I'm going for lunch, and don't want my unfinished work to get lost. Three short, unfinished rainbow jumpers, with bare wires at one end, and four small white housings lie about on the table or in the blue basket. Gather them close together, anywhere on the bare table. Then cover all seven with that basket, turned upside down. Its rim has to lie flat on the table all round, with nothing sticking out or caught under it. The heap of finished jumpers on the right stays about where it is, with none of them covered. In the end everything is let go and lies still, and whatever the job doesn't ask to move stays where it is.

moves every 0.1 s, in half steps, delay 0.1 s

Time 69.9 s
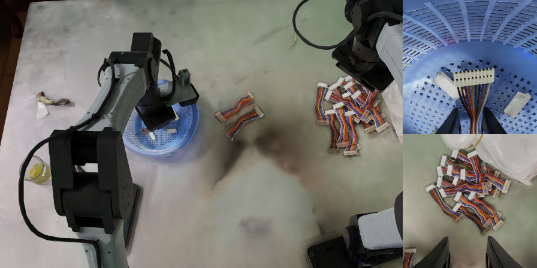C568 R558676339516597517572501430030 L455720339500600500549500413018

L496514487495500503495
L494514487495500503495
L494514487495498503495
L494514487495498503495
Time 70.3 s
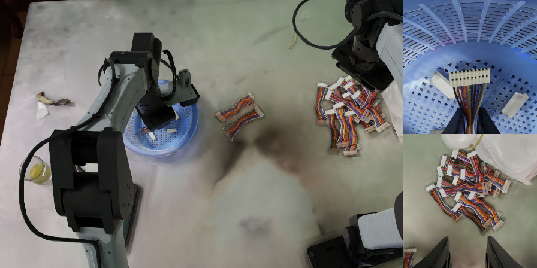C568 R558676339516597517572501430030 L455720338500600500549500413012

L494514487495498503495
L494514487496498501495
L494514487496498501495
L494512487495498503508
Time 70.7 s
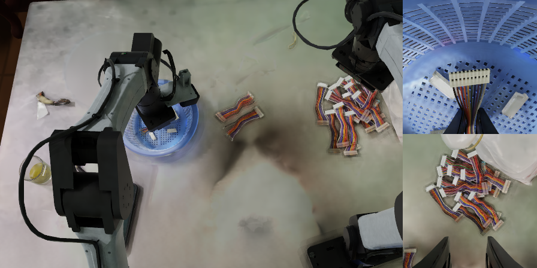C568 R558676339516597517572501430030 L455720338500600500549500413011

L494512487493500503500
L494486489
L493458491
L496420499
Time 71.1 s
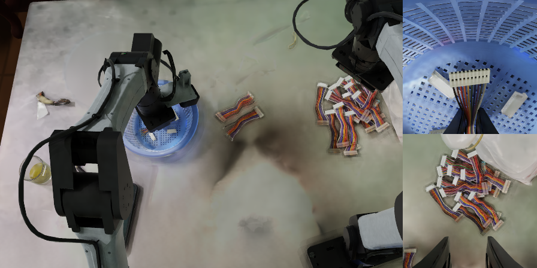C568 R558676339516597517572501430030 L455720335500600495549495413011

L496384524510498502500
L497404532516498500500
L497434530516500500500
L497452520514500502500
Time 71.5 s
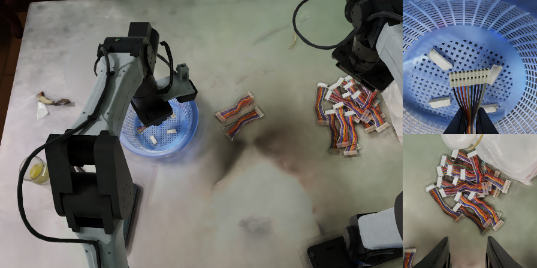C568 R558676339516597517572501430030 L455711335500600493549494413011

L497454520514498502500
L497456520514500502500
L497456520514500500500
L498460516512498500500
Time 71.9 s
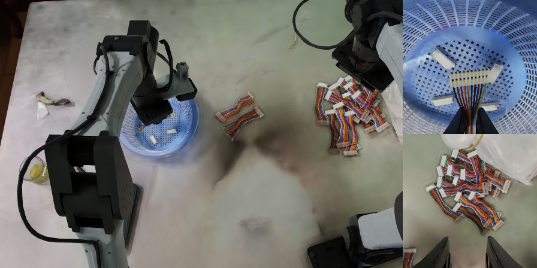C568 R558676339516597517572501430030 L455710337500600494549495413011

L496466512508500501500
L497478506
L497494504
hold
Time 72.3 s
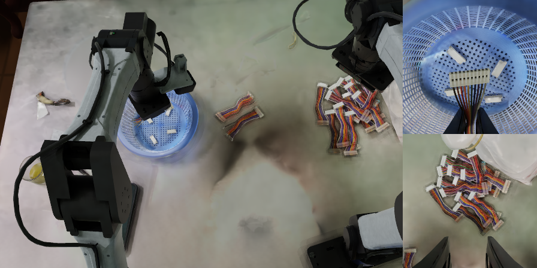C568 R558676339516597517572501430030 L455705338499600499549499413011

hold
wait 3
L528498500500496500490
L558492503
L568492505500494500490
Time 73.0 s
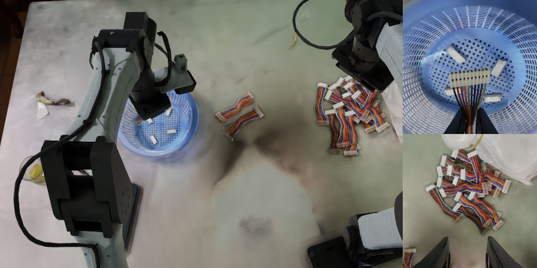C568 R558676339516597517572501430030 L458704338499600499549499413011

L580500506500492498490
L578514504496488499490
L585524503494486499490
L589532502492486499490
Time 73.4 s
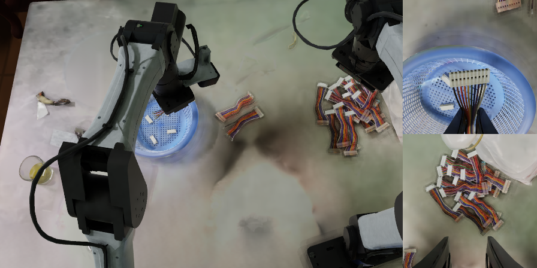C568 R558676339516597517572501430030 L471700340500600503550502413011

L589536500492486501490
L585534501492486501490
L587538503492484501490
L587544503494484501490
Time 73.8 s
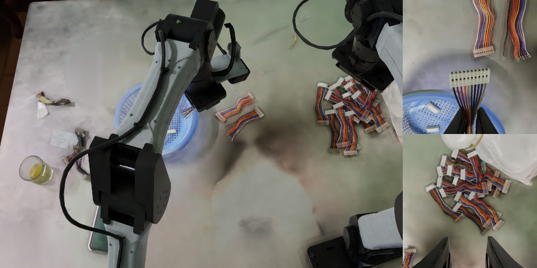C568 R558676339516597517572501430030 L486700341500600502553502415011

L562546502494486501490
L551552498492486501490
L545558499492486501490
L535554499492488501490
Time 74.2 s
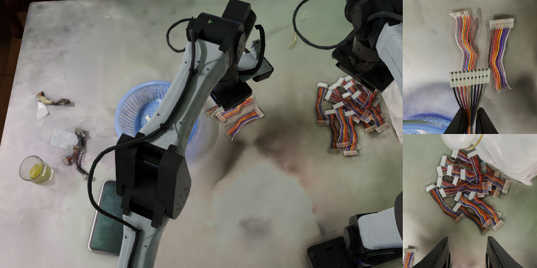C568 R558676339516597517572501430030 L496703342500600503557502418011

L530564492491488503490
L523566494492488501490
L515560494491490503490
L508572487487492504490
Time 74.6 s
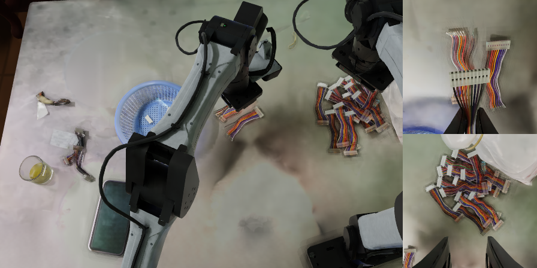C568 R558676339516597517572501430030 L500705343501600504560503420011

L506578485487494504490
L504574484487496504490
L503570478485498506490
L503568482487498504490
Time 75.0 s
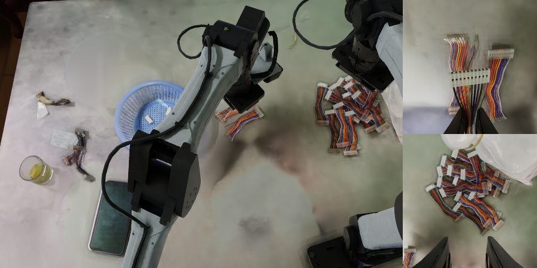C568 R558676339516597517572501430030 L500709343501600504562502421011

L503570482487498504490
L499572480485498504490
L499570480487498504490
L499566480487498504490
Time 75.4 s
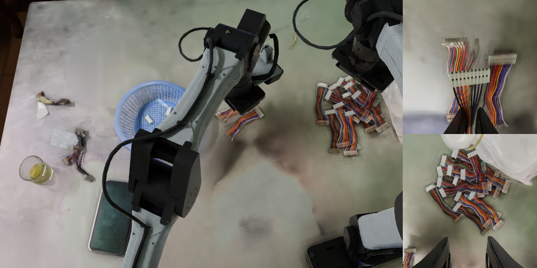C568 R558676339516597517572501430030 L501712344501600504562503421011

L499558478485498506514
L499550480487498504514
L501548482487498504511
L501546482487498504500
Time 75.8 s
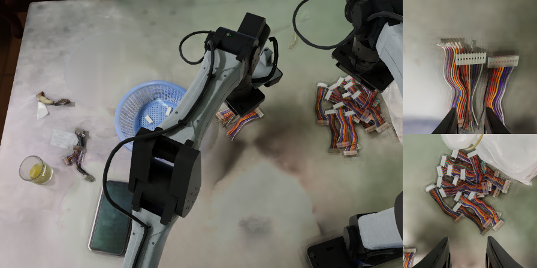C568 R558676339516597517572501430030 L501713343501600503562502422023

L501546482489498504500
L502538486491500503500
L500524488494500501500
L501514494
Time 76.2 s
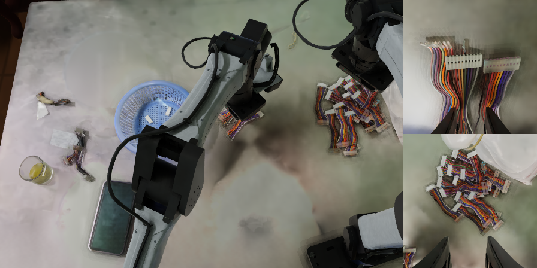C568 R558676339516597517572501430030 L501718341499600499562500422024

L500508498
L500504498
hold
hold
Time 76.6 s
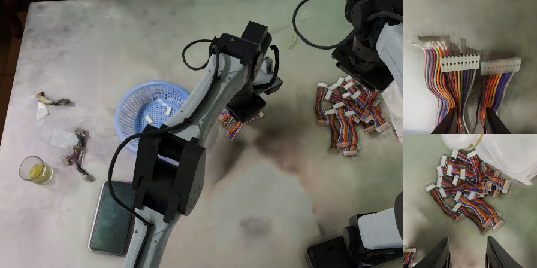C568 R558676339516597517572501430030 L501719341499600498562499422024

hold
hold
L492456501500496500500
L484414501500492500500
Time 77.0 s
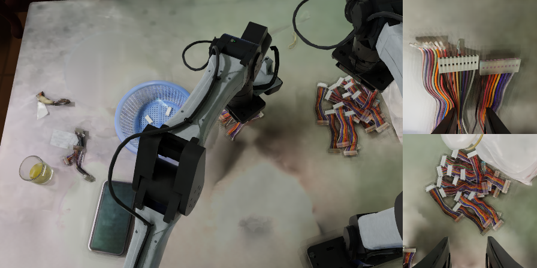C568 R558676339516597517572501430030 L500719340498600497563498422024

L461408516504486499505
L444424534513482496505
L417442527509480497500
L428442521509484497500
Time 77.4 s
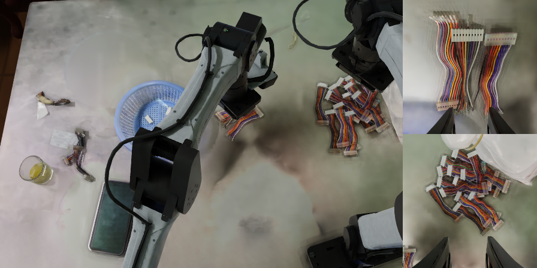C568 R558676339516597517572501430030 L494712341498600494567497426028

L427444517510484498500
L423450512510484498500
L419456512509482497500
L408458516509478497507
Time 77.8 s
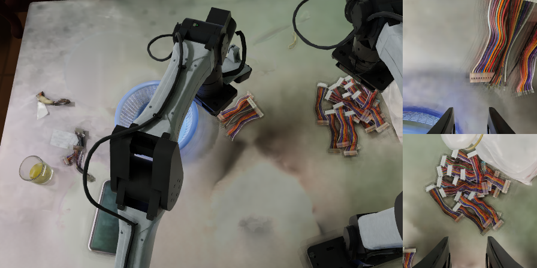C568 R558676339516597517572501430030 L482711341498600493574497433028

L408458518510476498507
L435458514510482500500
L443458513510482500500
L449458512510480500500
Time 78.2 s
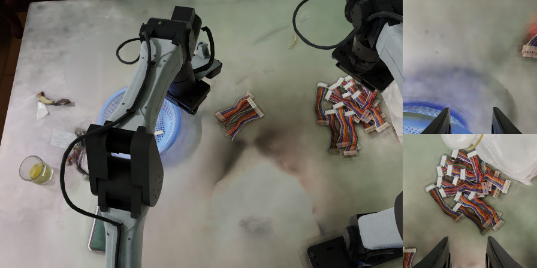C568 R558676339516597517572501430030 L471711343499600493581497441035

L456458509510482500500
L454458511512478500500
L458458512512478500500
L462458510510478500500
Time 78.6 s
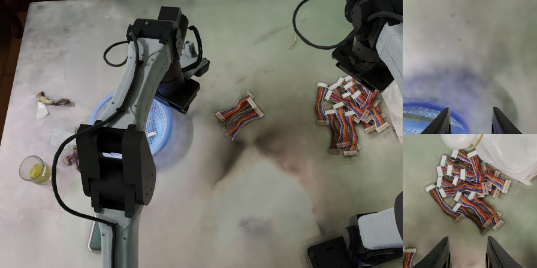C568 R558676339516597517572501430030 L465711343500600493586497449035

L464458511510478500500
L466458511510478500500
L468458509510478502500
L474460510510482502500
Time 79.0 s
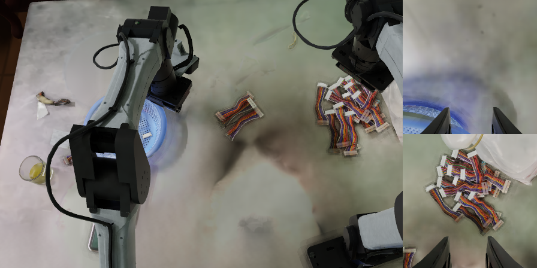C568 R558676339516597517572501430030 L462711344500600493590497457035

L474460510510486502500
L472460510510486502500
L470460510510488502500
L474460510510490502500
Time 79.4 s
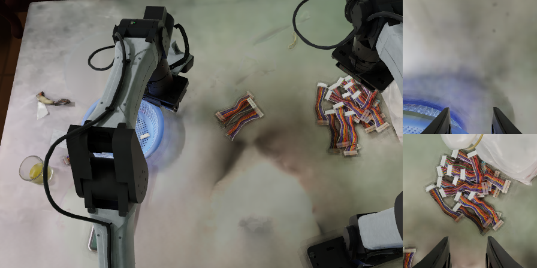C568 R558676339516597517572501430030 L460711344500600493593497462035

L480460509510494502500
L485460508510496502500
L485460508510496502500
L485460508510496502500
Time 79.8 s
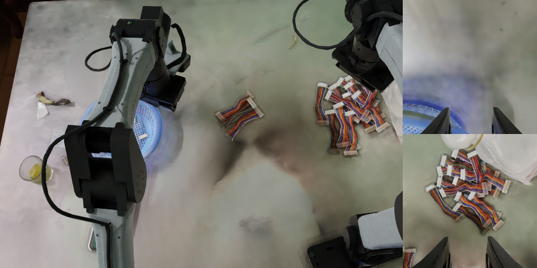C568 R558676339516597517572501430030 L459711344500600493593497463035

L485462508510496502500
L489470506508498501500
L495484503
hold
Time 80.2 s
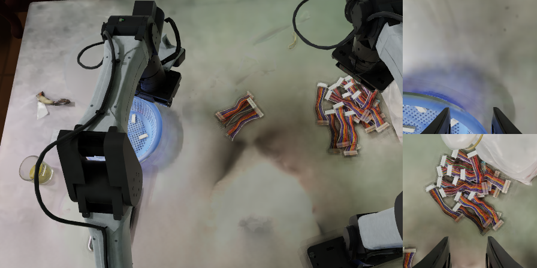C568 R558676339516597517572501430030 L458706345501600498594499465035

hold
hold
L474498498500494500500
L450494494500488500500
L433496488500482500500
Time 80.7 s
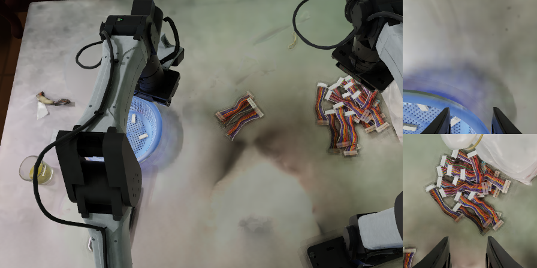C568 R558676339516597517572501430030 L455706345500600498594499467035

L432500483500482500500
L461504488498488500500
L472508487498488500500
L474510488498488500500
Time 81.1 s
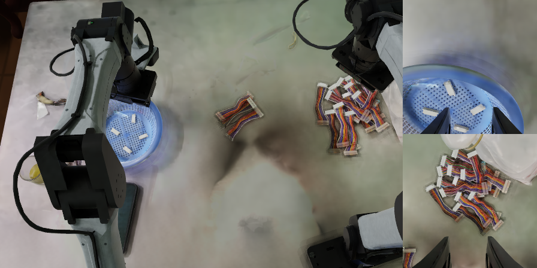C568 R558676339516597517572501430030 L445704344500600499597499476035

L478510488498488500500
L475506490498486500500
L477506490498486500500
L481506491498488500500
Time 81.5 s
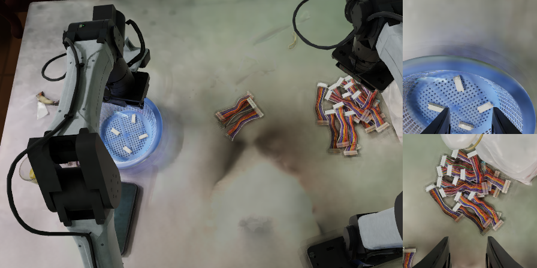C568 R558676339516597517572501430030 L441705343500600498598499482035

L483506491498486500500
L483506491500486500500
L485506492500486500500
L483506491498488500500
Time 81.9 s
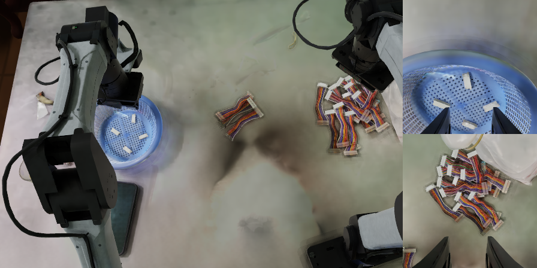C568 R558676339516597517572501430030 L438705342500600499599499489035

L483506491498490500500
L489506492498494500500
L495508493
L499506494
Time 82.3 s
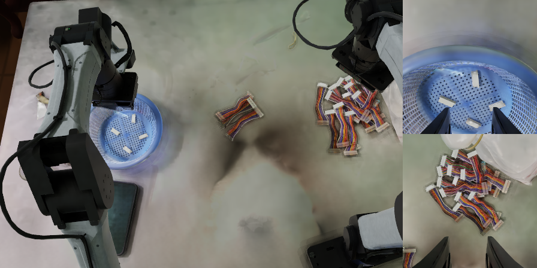C568 R558676339516597517572501430031 L436705342500600499600499493035

L499506494
L501508494
L501506494
L501506494
hold
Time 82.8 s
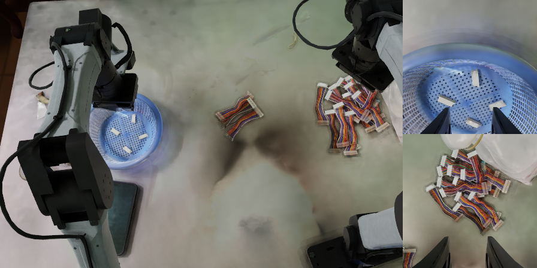C568 R558676339516597517572501430031 L436706341501600498600499493035

hold
hold
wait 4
L502522500500498500495
L504544501500494500495
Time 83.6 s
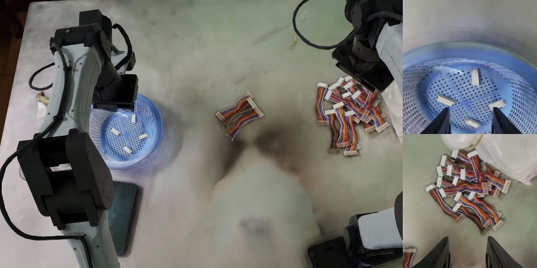C568 R558676339516597517572501430031 L436707342500600499600499493033

L505560495498492500495
L507566493496490499495
L507558493496492499495
L507550493494496499495
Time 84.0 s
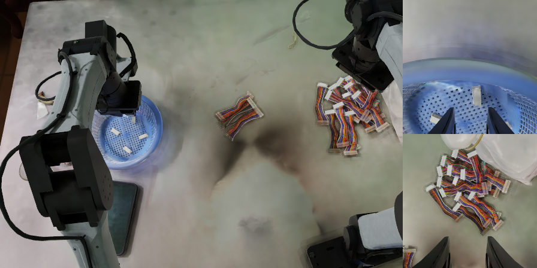C568 R558676339516597517572501430031 L436715342500600501600500498025

L507546491494498499500
L508546489494500499500
L508544487492502499500
L508538487492502499500
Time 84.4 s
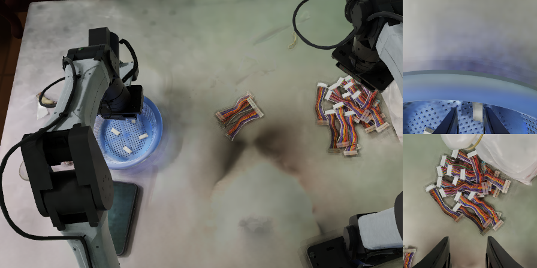C568 R558676339516597517572501430031 L436719341500600501600500499022

L507530493494502499495
L507526491494502499495
L507524493494502499495
L507522493494502499495
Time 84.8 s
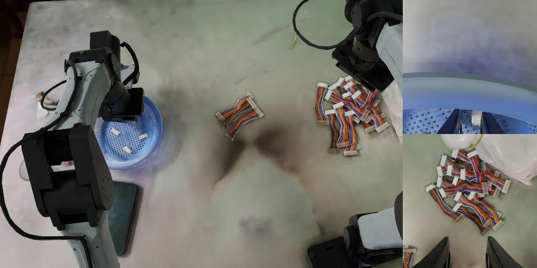C568 R558676339516597517572501430031 L436720341500600501600500499017

L507520495494502499495
L507520495494502499495
L505520495494502499495
L503520494494500499495
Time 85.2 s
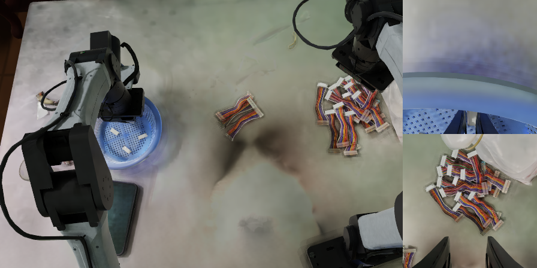C568 R558676339516597517572501430031 L437720341501600501600499499008

L501520494494500499495
L501518494494500499495
L501518494494500499495
L501518496494500499495
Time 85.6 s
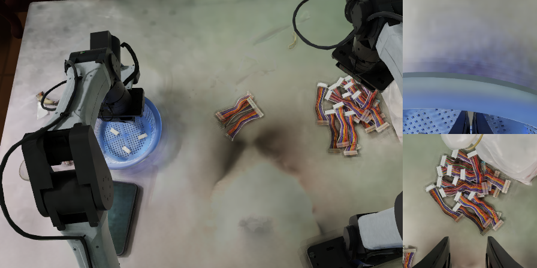C568 R558676339516597517572501430031 L437720341501600501600499499006

L501518496496500499508
L501516496
L501516494
L501488496
L500460498
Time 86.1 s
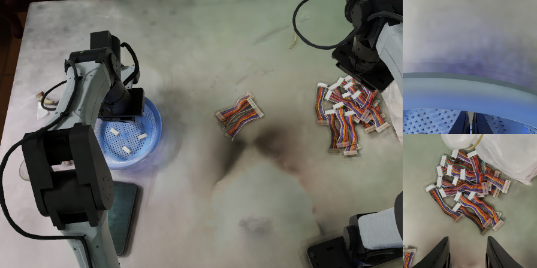C568 R558676339516597517572501430031 L437720341501600500600499499006

L501420504
L499380518
L497390534516500502500
L496424536520500503500
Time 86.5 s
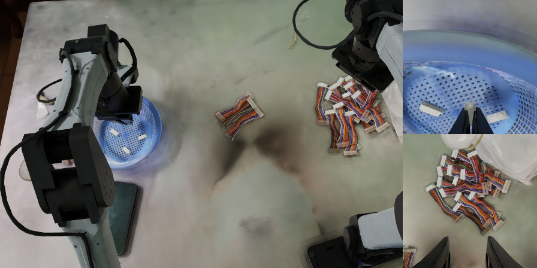C568 R558676339516597517572501430031 L437711339502600493600498500006

L499454520514500502500
L500458514512500502500
L500458514512500502500
L500458514512500502500
L500460514512500502500
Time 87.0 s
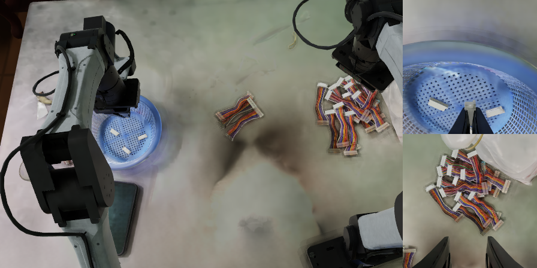C568 R558676339516597517572501430031 L437710340501600494600499499006

L500464512510500502500
L501468508508500501500
L501474506508500501500
L501484504
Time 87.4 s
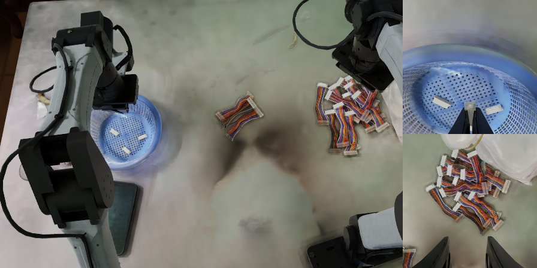C568 R558676339516597517572501430031 L436706341500600498600500500006

hold
L503506496
L502508498
L503508496
L503508496
L501508496
L501508496
L501506496
L499506496
L501506496
L530502501498508498490
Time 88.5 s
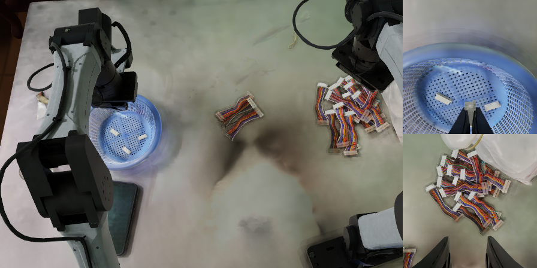C568 R558676339516597517572501430031 L437705341500600499600500500006

L558498507500514498493
L567494510500516498494
L577494514503516496494
L576494520505514497494
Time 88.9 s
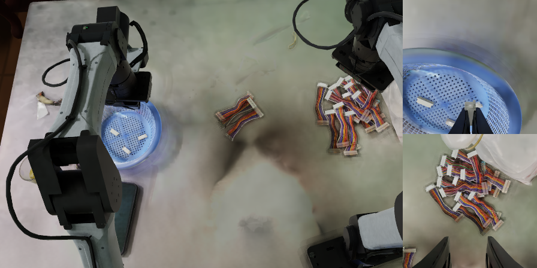C568 R558676339516597517572501430031 L447705342500600499600500491006

L581496525505514497494
L557500523505510497494
L557510521501510496494
L564518520499510496494
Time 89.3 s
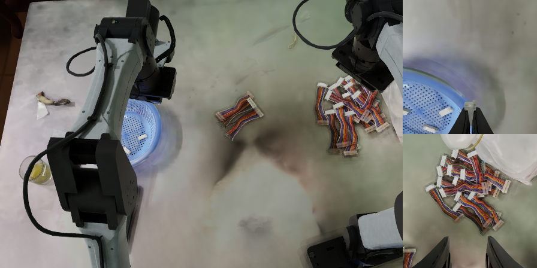C568 R558676339516597517572501430031 L458702344500600502599500483006

L579518523501514496494
L564516516501510496494
L564518516501510496494
L566520520501510496494
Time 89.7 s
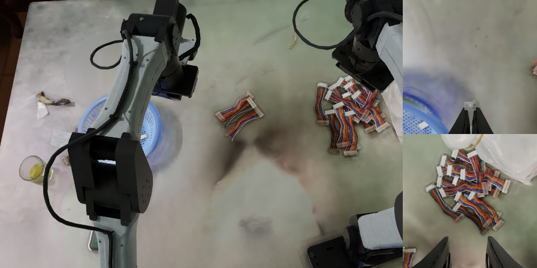C568 R558676339516597517572501430031 L469703346501600503597500475006

L576524522501514496494
L588530520501518496494
L590530520501520496494
L564526516501514496494
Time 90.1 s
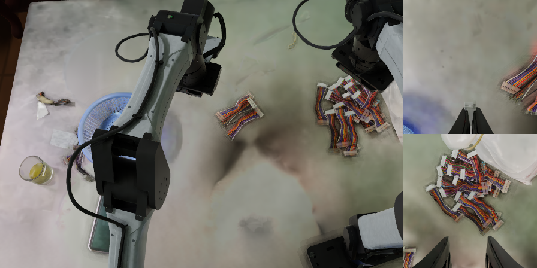C568 R558676339516597517572501430031 L482705349502600505594500466006

L556530515501516496494
L552532516501520496494
L540528514501518496494
L537538508500522498494
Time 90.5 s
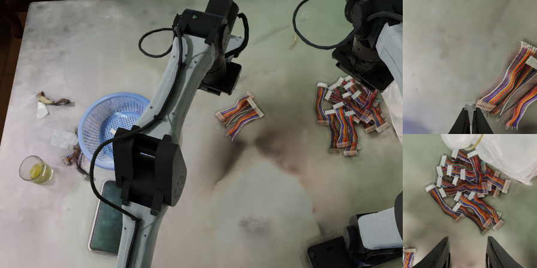C568 R558676339516597517572501430031 L490708351502600507591500459006

L533540507501522496494
L525538506500520498494
L519550497494516499494
L513558494492512499494
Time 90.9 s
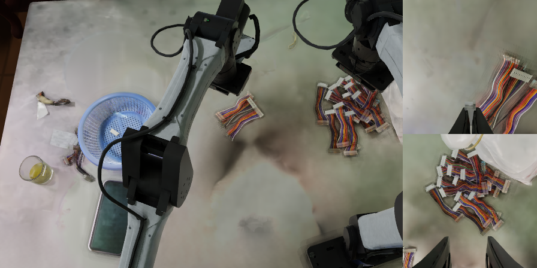C568 R558676339516597517572501430031 L494709352504599510588501452006

L509558495492510499494
L505556491490508500494
L507550493492506499494
L507552493492506499494
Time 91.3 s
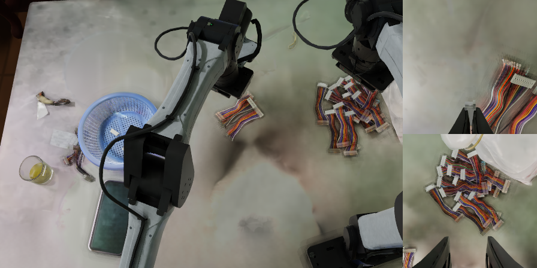C568 R558676339516597517572501430031 L495712353504599510587502450006

L505552491492504499494
L505550491492504499494
L505542491492504499494
L505530493492504499514
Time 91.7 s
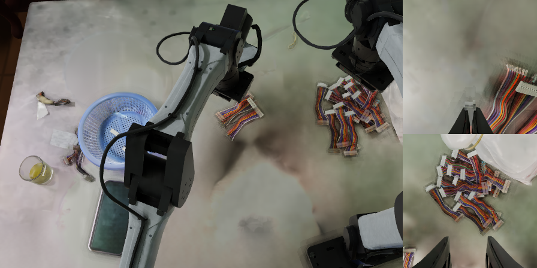C568 R558676339516597517572501430031 L495716352504600509586501450006

L507528495494504499514
L507528495494504499510
L507528495494504499500
L505528495494504499500
